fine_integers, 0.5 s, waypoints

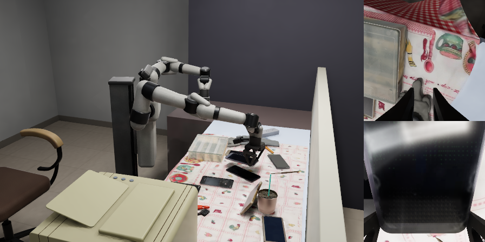R 586 -267 59, -1 -2 -100, 54 84 -2, 80. L 354 165 169, -2 -21 -98, 8 97 -21, 17. Base. Camera 268 -1808 829, -2 94 -34, 100 2 0
58644,-26654,5858,-8873,-30084,278,7950,35385,16462,16890,-1310,-31138,3385,1726,0,0,0

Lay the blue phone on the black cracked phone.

58202,-30356,5816,-10712,-29547,267,6624,35384,16462,16889,-1304,-31135,3382,1820,0,0,2
